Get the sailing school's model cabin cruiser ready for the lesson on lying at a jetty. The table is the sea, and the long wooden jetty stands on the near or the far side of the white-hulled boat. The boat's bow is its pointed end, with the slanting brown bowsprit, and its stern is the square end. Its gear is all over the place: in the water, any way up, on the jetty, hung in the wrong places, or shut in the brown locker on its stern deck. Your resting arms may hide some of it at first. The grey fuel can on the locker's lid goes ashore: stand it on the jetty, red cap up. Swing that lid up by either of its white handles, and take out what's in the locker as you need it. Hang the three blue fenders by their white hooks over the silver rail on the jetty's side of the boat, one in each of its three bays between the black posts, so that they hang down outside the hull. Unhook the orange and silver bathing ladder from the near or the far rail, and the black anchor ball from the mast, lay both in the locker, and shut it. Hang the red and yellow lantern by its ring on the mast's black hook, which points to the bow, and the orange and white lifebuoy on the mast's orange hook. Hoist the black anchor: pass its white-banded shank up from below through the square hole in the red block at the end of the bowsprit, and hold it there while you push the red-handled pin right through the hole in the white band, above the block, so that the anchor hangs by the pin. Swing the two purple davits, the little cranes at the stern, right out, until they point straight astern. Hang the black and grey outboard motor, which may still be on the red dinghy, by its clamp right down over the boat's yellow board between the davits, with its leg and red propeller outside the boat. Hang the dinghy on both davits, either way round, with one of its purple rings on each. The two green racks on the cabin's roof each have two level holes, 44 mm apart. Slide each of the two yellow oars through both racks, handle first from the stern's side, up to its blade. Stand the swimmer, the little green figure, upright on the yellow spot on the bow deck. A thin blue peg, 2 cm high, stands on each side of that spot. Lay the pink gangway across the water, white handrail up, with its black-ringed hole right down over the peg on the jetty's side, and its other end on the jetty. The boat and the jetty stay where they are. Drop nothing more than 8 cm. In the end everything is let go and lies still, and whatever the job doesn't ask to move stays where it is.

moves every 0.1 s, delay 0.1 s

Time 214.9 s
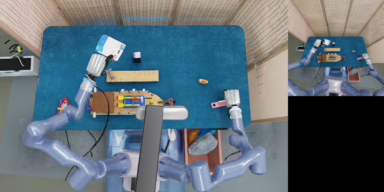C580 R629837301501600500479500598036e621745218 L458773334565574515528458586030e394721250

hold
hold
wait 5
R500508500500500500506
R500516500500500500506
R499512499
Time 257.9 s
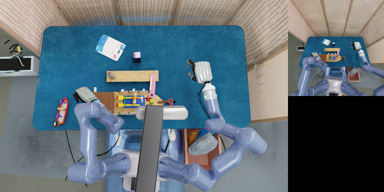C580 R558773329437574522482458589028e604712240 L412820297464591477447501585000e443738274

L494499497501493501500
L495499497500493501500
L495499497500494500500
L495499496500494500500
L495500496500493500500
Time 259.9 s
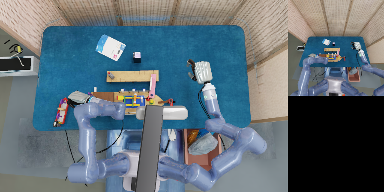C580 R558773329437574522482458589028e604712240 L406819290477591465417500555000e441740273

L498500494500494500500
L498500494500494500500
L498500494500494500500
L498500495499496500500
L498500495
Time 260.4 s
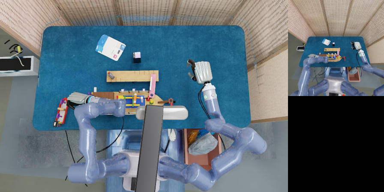C580 R558773329437574522482458589028e604712240 L405819288480591464412499548000e441740273

L499500496
L499500496
L499500496
L499500496
L499500496
L499500497
L499500497
L499490500499501500500
L499479504499502500500
L500472509497509501500
L501472511495516502500
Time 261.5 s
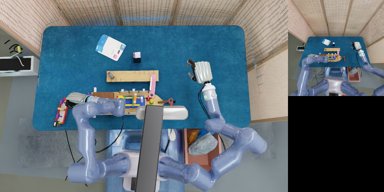C580 R558773329437574522482458589028e604712240 L405813288478589461415502552000e440736274

L506479513494523503500
L511486516494528504500
L520492517495530505500
L525493517497530506500
L527497515498531507500
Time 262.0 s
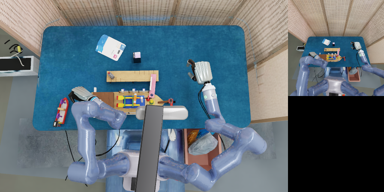C580 R558773329437574522482458589028e604712240 L412807295453583468448504585000e444730274

L527500513498531507500
L524503508495530507500
L520503506494530506500e521506497
L515504503493529504500e517504497
L512505500492528504500
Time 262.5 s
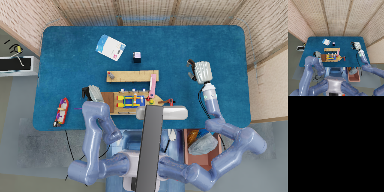C580 R558773329437574522482458589028e604712240 L423808298434575492498509600000e453733273

L508507498492524503500
L505507498492521502500
L502513499495514501500
L501518500497507500500
L502521500499503499500
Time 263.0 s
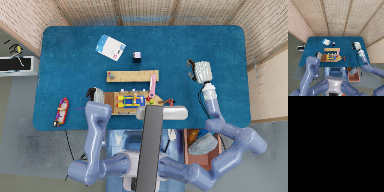C580 R558773329437574522482458589028e604712240 L424814297431572504527521594000e455738272

L502520500
L502512500e505510498
L501503500e505502499
L501499502
L502499502
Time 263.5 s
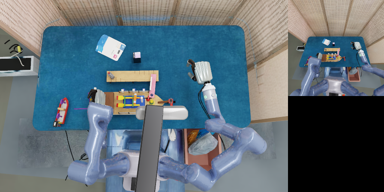C580 R558773329437574522482458589028e604712240 L424819297431573504528521594000e455743272

L502499501
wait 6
L498500500500503500500
L495500500500505500500
L492501498499505501500
L493501498499505501500
L494501498500506500500
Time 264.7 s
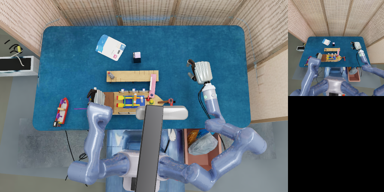C580 R558773329437574522482458589028e604712240 L423819297432573510536521591000e454746271

L495501498500506500500
L495501498500505501500
L495501499500505500500
L495501499500506500500
L495500499499506501500
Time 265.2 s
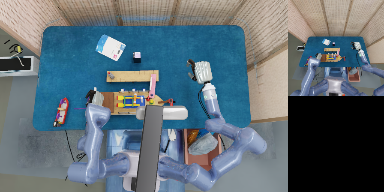C580 R558773329437574522482458589028e604712240 L421819297434573517544520587000e451750271

L496500499499506501500
L495501499500505500500
L495501499500505500500
L495501499500506500500
L495501499500506500500e483503500
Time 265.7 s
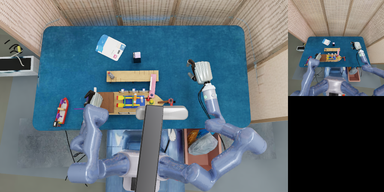C580 R558773329437574522482458589028e604712240 L420819297436573524554521581000e447754270

L495501500500505501500e482500501
L495500500500505500500
L495500500500506500500
L495500500500506500500
L495500500500505500500e483497500
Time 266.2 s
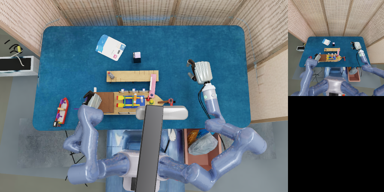C580 R558773329437574522482458589029e604712240 L418819297439573531563521575000e441755270

L495500500500505500500e480494501
L494500501500505500500
L494501501500505501500
L495500501500505500500
L495500501500506500500e480491500
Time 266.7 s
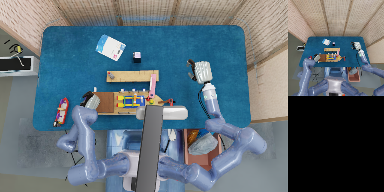C580 R558773329437574522482458589029e604712240 L417819297442573537569521569000e435755269

L495500501500506500500e478489500
L495500501499505500500
L495500501500505501500
L494500501500505500500
L494500501500505500500e479489498
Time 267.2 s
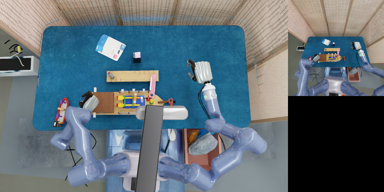C580 R558773329437574522482458589029e604712240 L415819298447573543577520560000e427752269

L494500502500506501500e477485498
L495500502500505500500
L495500502500505500500
L495501502500505500500
L495500502500506501500e482488496
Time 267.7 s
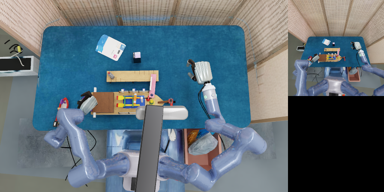C580 R558773329437574522482458589029e604712240 L414819299452573549583520552000e420748268

L495500501500506501500e479485495
L494500502500505500500
L494500502500505501500
L495501502500505501500
L495501502500505501500e485491494
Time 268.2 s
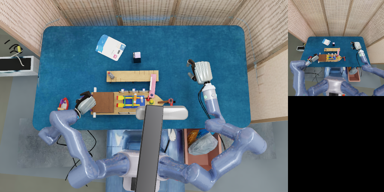C580 R558773329437574522482458589029e604712240 L413819300457573553588520543000e414746266

L495501502500506501500e484490493
L495500503500505500500
L496500503500505500500
L496500503500506501500
L496500503500506501500e489496494
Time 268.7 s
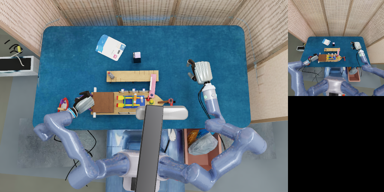C580 R558773329437574522482458589029e604712240 L411819302463573557592520533000e409744263

L496500503500505501500e488496493
L496500503500505500500
L496500503501506500500
L496500502501506501500
L497500502500505501500
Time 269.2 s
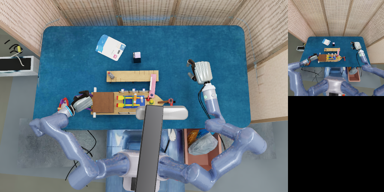C580 R558773329437574522482458589029e604712240 L410819303469573561595521523000e405744261

L498500503500505500500
L498501503500506500500
L498501503500506501500e490502492
L498501502500506501500e490502491
L496500503500505500500
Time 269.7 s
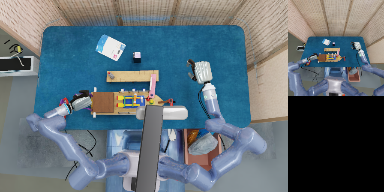C580 R558773329437574522482458589029e604712240 L410819305476573563597521512000e402746258

L496500503501505500500
L498501502501505501500
L498501503501504501500
L498501503
L498501502
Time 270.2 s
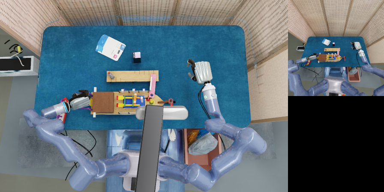C580 R558773329437574522482458589029e604712240 L410818305482573566598520505000e400747255

L498501502
L498501502
L498501502
L498501502
L498501502
L498501502
L498491498500498501540
L498480495500496501540
L496471496500492496540
L494466498500489492523
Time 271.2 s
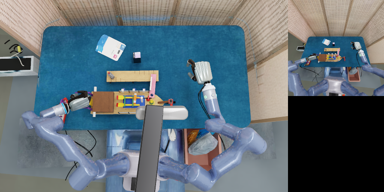C580 R558773329437574522482458589029e604712240 L409812304479574564598519511042e400742256

L486473493498484490511
L483476491498481488500e485477488
L477479482497478485500e478480479
L472479475497476483500
L469484469496476483500
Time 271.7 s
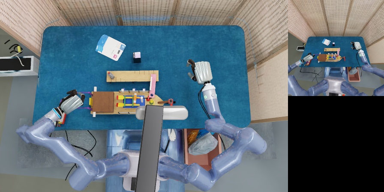C580 R558773329437574522482458589029e604712240 L401801297478582553592499540050e395732252

L467489466496476483500
L466498463495476484500e475494460
L466504462494475484500e476494457
L467513463493474486500
L468521465492474488500
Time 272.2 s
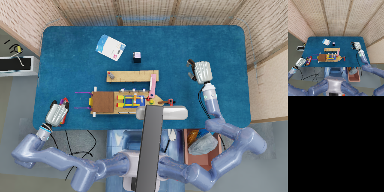C580 R558773329437574522482458589029e604712240 L384800277486593534558480579050e384731234

L471530468492473490500
L473534471492472492500e492509474
L477538476491473492500e494509478
L477540479492473494500
L484533485494479496500
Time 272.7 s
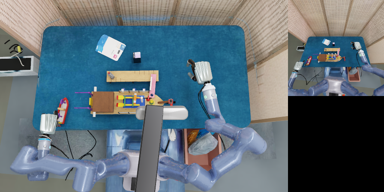C580 R558773329437574522482458589029e604712240 L371817264489598515511486598050e380736225

L490526489495485497500
L494512495498492499500
L498505497499497499500
hold
hold
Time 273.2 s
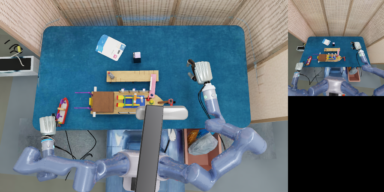C580 R558773329437574522482458589029e604712240 L368824262490599509498490600050e380740223

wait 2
L498506500
L498511500
L499514500
L499515501
L499509501
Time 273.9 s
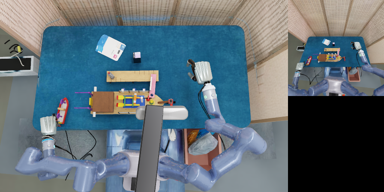C580 R558773329437574522482458589029e604712240 L367829262490599509497490600050e381744223

L499508500500500499500
L498508500
L499509500
L500506500
L500505500
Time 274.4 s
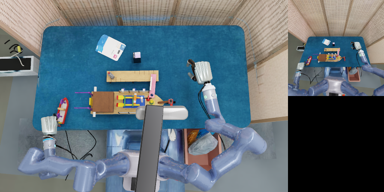C580 R558773329437574522482458589029e604712240 L367832262491599509497490600050e381747222

L499506500501500499500
L499507501
L499507500
L500504500
hold
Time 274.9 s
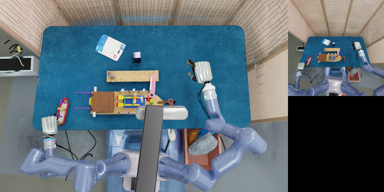C580 R558773329437574522482458589029e604712240 L366835262492599510497490599050e382750221

hold
hold
L500500500500499500460
L500500500500499500460
L501500500500500500470
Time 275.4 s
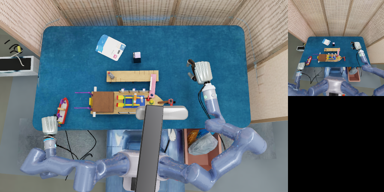C580 R558773329437574522482458589029e604712240 L366835262492599510496490599035e382750221

L500500500500500500470
L500500500500500500470
hold
L500500500499500500490
L500499500498500500490
L500499501498500501490
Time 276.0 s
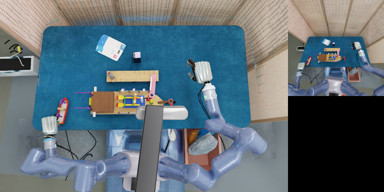C580 R558773329437574522482458589029e604712240 L367835262492599509496490599035e382750222

L500498501498501501490
L500498501498501500490
L500498502497500501490
L501498502
L500497502498500500490
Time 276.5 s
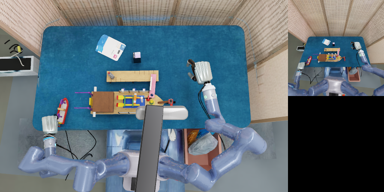C580 R558773329437574522482458589029e604712240 L367834263491599505496494600035e382747224

L499495500
L499492501499501501490
L500490501
L500489502
L500490501
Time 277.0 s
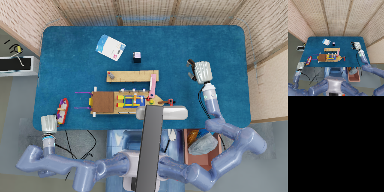C580 R558773329437574522482458589029e604712240 L366831263491600503496496600035e381743225

L500490501
L501493501
L501497502
hold
hold
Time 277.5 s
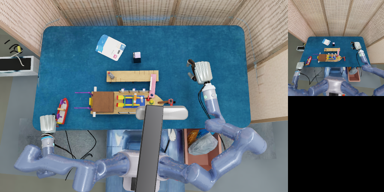C580 R558773329437574522482458589029e604712240 L366828263490599503497496600035e381738226

hold
L500488497
L500476492500502500490
L505467499500510503490
L512465507500518504490
L517462516500522504490
L519461518499524505490
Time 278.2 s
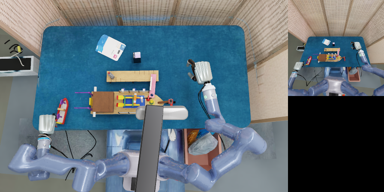C580 R558773329437574522482458589029e604712240 L371814264488599505518498598035e381728228

L516467517500520504490
L512475513500515503490
L506488506499507501490
L501496502
hold
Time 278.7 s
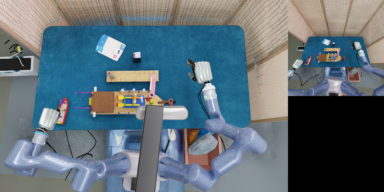C580 R558773329437574522482458589029e604712240 L376803269485599507539499592035e384717232

hold
hold
L506492505500507500490
L513485510500513499490
L521477519500519499490
L527472524500523498490
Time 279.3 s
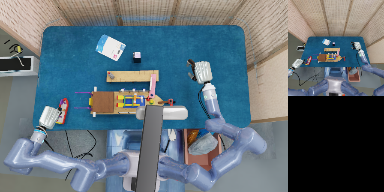C580 R558773329437574522482458589029e604712240 L381798273489599508553499585035e387714234

L532474529500525498490
L534479530499525498490
L536490530499523498490
L537500530500523498490
L535515524500521497490
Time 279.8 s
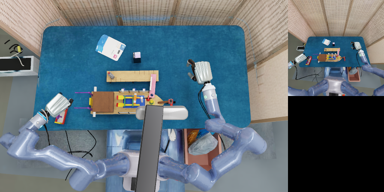C580 R558773329437574522482458589029e604712240 L397790287496599509581498559035e392711242

L532523520501518497490
L527531513500515497490
L524534510501514497490
L518533505501511498490
L515529503501509498490
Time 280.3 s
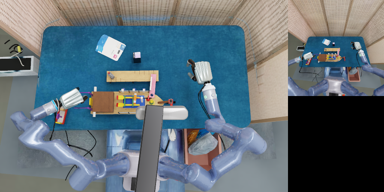C580 R558773329437574522482458589029e604712240 L410803296503599511594494532035e393728250

L511524502501507498490
L509522500501505498490
L506512499
L503504499
hold
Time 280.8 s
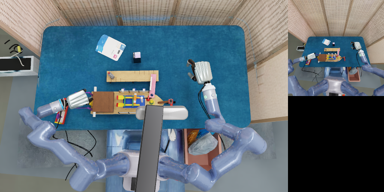C580 R558773329437574522482458589029e604712240 L414813296506599511597492523035e394742251

hold
L502502500
L504504500
L504504500
L505504500
L505504500
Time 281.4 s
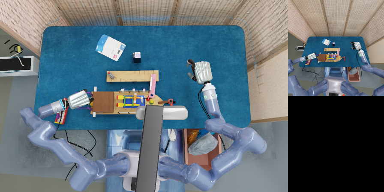C580 R558773329437574522482458589029e604712240 L416814296506599512597491523035e394742251

L504503500
L502501500
hold
hold
hold
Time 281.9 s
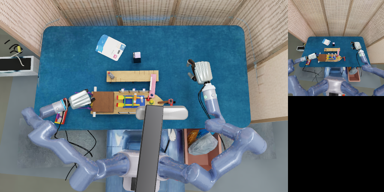C580 R558773329437574522482458589029e604712240 L417815296506599512597491523035e395742251

L500503500
L501505500
L501506500
L500505500
L500505499
L500505499
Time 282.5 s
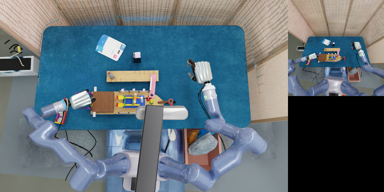C580 R558773329437574522482458589029e604712240 L417817296506599512597492523035e395745251

L500505500
L501506500
L501507500
L500507499
L500505499
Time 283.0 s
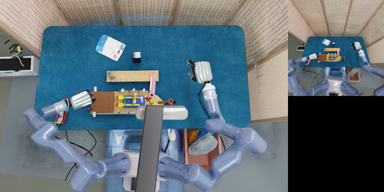C580 R558773329437574522482458589029e604712240 L417820297505599512597492523035e395747250

L501503499
L501503500
L500503500
L501502500
L500500500
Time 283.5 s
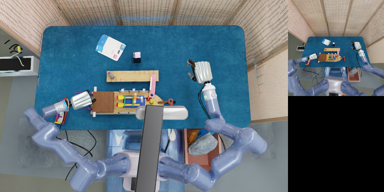C580 R558773329437574522482458589029e604712240 L417821296506599512597491523035e395750249

hold
hold
hold
L500500500500500500526
L500500500500500500526
L500500500500500500517
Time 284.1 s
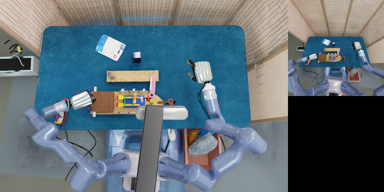C580 R558773329437574522482458589029e604712240 L417821296506599512597491523048e395749249

L500500500500500500505
hold
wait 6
L500488499
L499476497
L495468498500495500500
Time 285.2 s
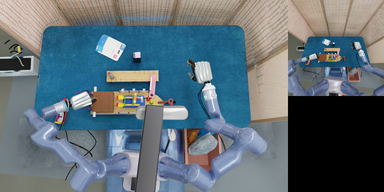C580 R558773329437574522482458589029e604712240 L417818296506599512597491523050e395745250

L492468497500489500500
L487477498499480501500
L483485500498473501500
L481490500497470500500
L482491501498469500500
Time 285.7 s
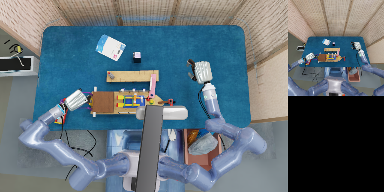C580 R558773329437574522482458589029e604712240 L411806295502599511582492557050e394723250

L482494501498469501500
L483495502497469501500
L483498502497469500500
L483500502498470500500e499490494
L483503501498470501500e499497497
